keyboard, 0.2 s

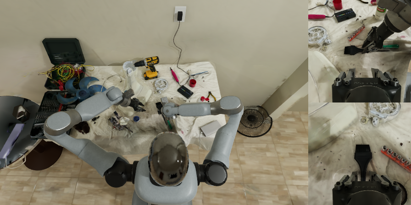R 35 1262 674, -14 88 45, 95 0 30, 29. L -91 1143 636, 54 82 18, 32 -1 -95, 42. Camera 1273, -2 86 51, 100 2 0

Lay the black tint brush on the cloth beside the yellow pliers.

R> r2 w1 x1 L> x1
